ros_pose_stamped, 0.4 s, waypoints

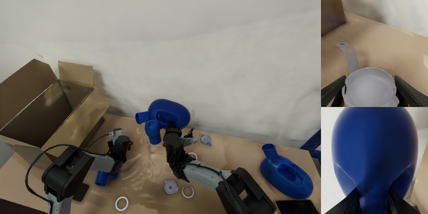R 450 -100 214, 99 2 -16, -16 18 -97, 30. L 489 185 40, 86 26 -44, 29 -96 1, 62. Camera -42 -52 864, 69 0 -73, 0 -100 0
right_pose: {position: {x: 0.4501, y: -0.1001, z: 0.2137}, orientation: {x: -0.492, y: 0.580, z: -0.412, w: 0.502}}
right_gripper: {position: 0.0301}
left_pose: {position: {x: 0.4887, y: 0.1853, z: 0.0401}, orientation: {x: -0.839, y: -0.126, z: -0.524, w: 0.075}}
left_gripper: {position: 0.0617}

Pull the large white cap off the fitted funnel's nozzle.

right_pose: {position: {x: 0.4500, y: -0.1081, z: 0.2217}, orientation: {x: -0.470, y: 0.584, z: -0.432, w: 0.501}}
right_gripper: {position: 0.0000}
left_pose: {position: {x: 0.4867, y: 0.1873, z: 0.0241}, orientation: {x: -0.840, y: -0.119, z: -0.524, w: 0.071}}
left_gripper: {position: 0.0747}
